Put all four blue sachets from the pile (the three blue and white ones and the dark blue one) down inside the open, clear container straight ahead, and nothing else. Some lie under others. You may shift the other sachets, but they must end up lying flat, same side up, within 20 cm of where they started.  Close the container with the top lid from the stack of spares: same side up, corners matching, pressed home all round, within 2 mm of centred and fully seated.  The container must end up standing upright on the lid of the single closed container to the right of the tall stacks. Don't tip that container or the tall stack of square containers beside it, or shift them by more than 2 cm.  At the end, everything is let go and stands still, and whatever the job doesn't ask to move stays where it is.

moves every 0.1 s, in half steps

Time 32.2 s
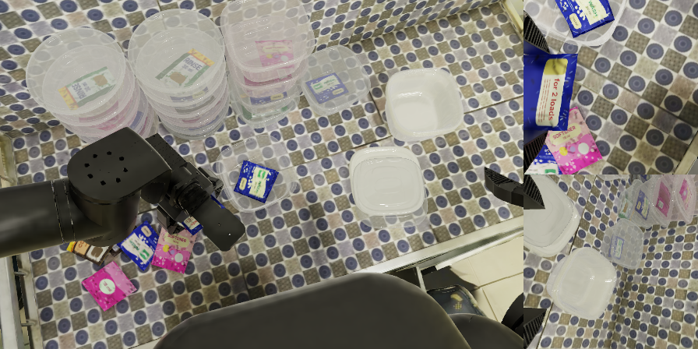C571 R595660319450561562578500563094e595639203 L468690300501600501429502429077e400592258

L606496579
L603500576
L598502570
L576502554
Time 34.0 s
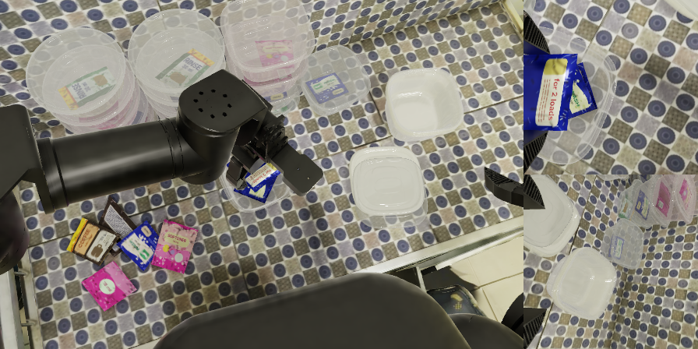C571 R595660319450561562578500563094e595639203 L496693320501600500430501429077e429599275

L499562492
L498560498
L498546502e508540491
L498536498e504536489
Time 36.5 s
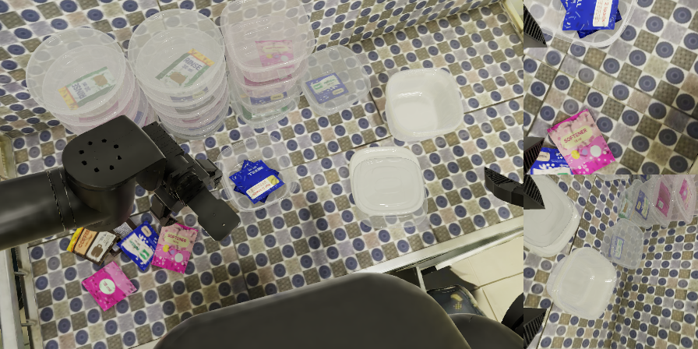C571 R595660319450561562578500563094e595639203 L462691302500600500426500432089e398594256

L387524436
L394530441500504500500
L398534444
L422528456498502500500
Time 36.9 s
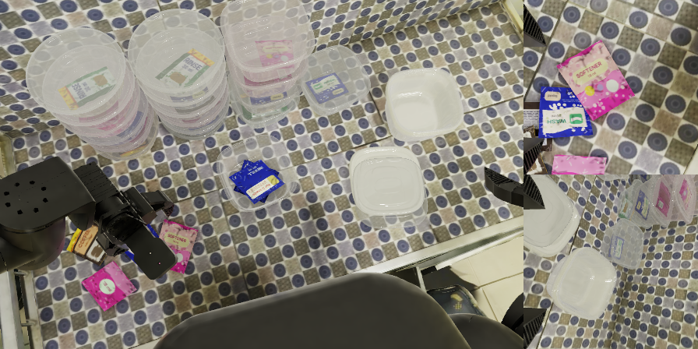C571 R595660319450561562578500563094e595639203 L443697291500600500425500434090e387592240

L443522468
L472510487
L490502496
L502498502
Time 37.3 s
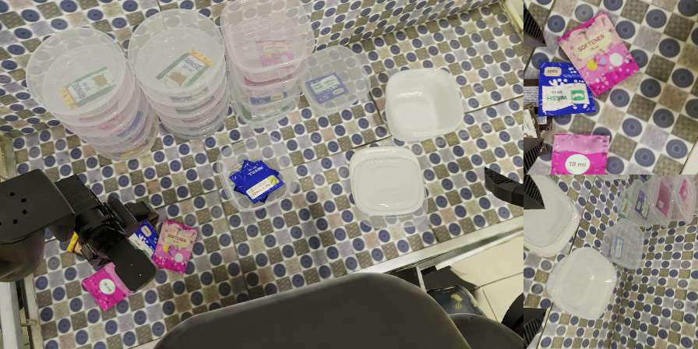C571 R595660319450561562578500563094e595639203 L435699287500600499424500435090e385593235

L502498502
L502498502
L502498502
hold
L504526503502498500500
L504552503502494500500
L501560494
L499554494
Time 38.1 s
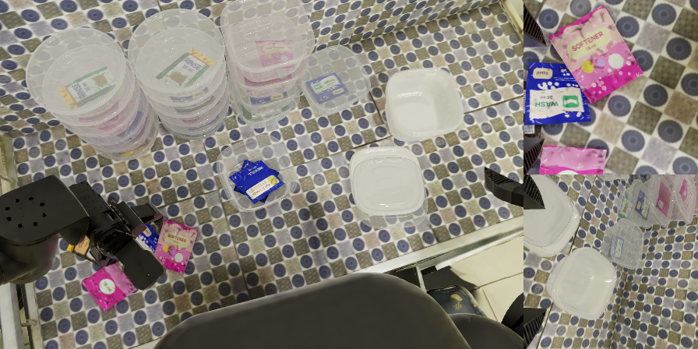C571 R595660319450561562578500563094e595639203 L436707288500600501426501433090e386596237

L499540496
L499528496
L500514498
L500506498
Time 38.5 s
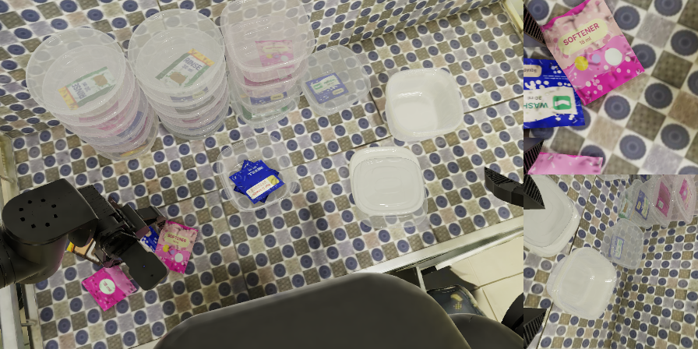C571 R595660319450561562578500563094e595639203 L436712288500600500426500433090e388598239

L500504498498500500494
L500504498498500500494
L500502498500500500489
L500502498500500500489
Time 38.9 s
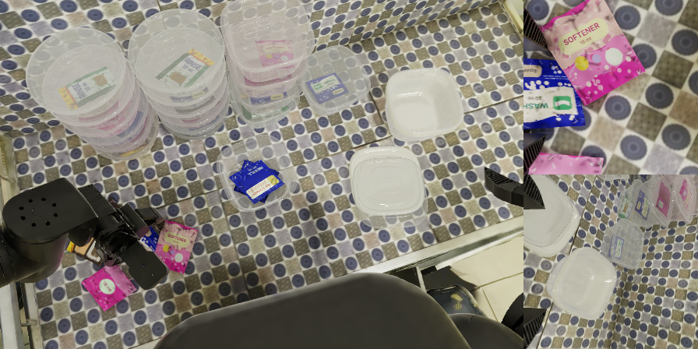C571 R595660319450561562578500563094e595639203 L436712288500600500426500433083e388598239

L501502496500498500489
L501502496500498500489
L501502496498500500489
L498502498498500500491
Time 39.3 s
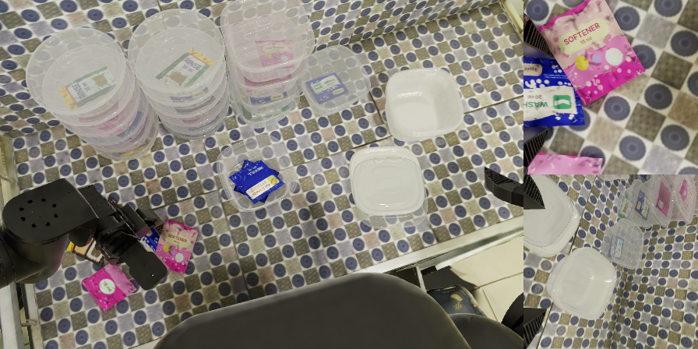C571 R595660319450561562578500563094e595639203 L436712288500600500426501433073e388598239

L498502498500500500494
L498502498500500502494
L498504498500500502504
L498504498
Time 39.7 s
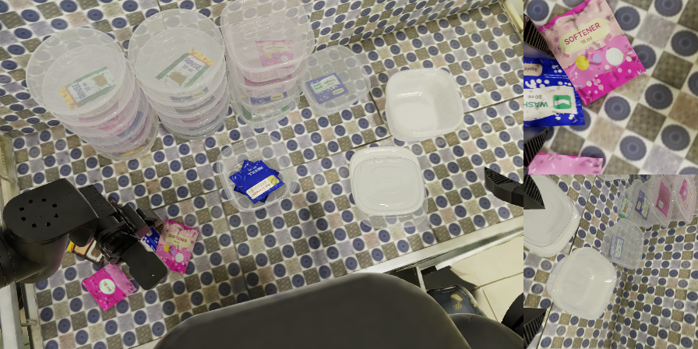C571 R595660319450561562578500563094e595639203 L436712288500600501426500433073e388598239

L499504496
L499504496
L499504496
L499504496
L499504496
L499502496
L499502496
L498502498
L498502498
L499502496
L499502496
L492482499
L484460501
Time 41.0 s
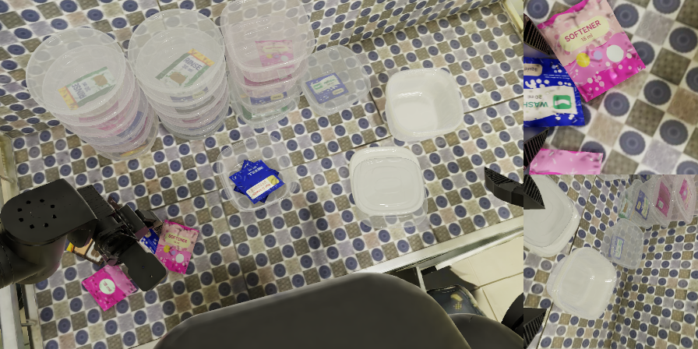C571 R595660319450561562578500563094e595639203 L435710287499600500426499433073e387597239

L515428521
L550408537500504498500
L592418554503514496500
L611440564504518499500
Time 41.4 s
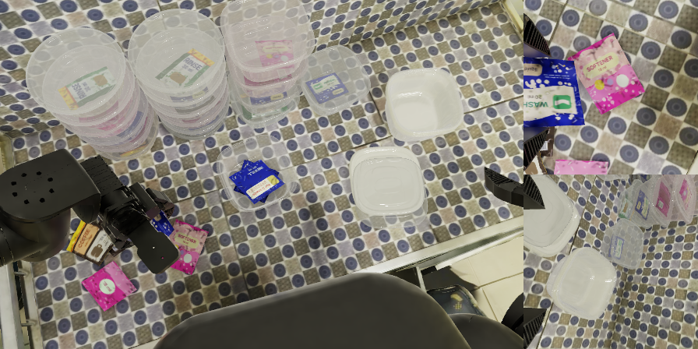C571 R595660319450561562578500563094e595639203 L447696294500600499422499437073e390593245

L623456564502520500500
L620464567502520500500
L622476572502520498500
L622486570500518498500
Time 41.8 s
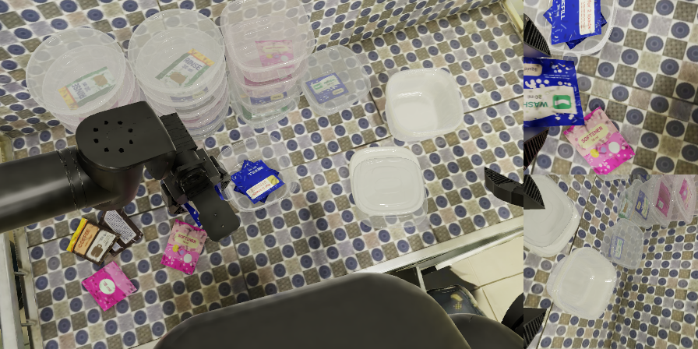C571 R595660319450561562578500563094e595639203 L473690307500600500414500449073e407593264

L616496567500518500500
L612500566500518500500e611508562
L587500551500512500500
L562498539502508498500
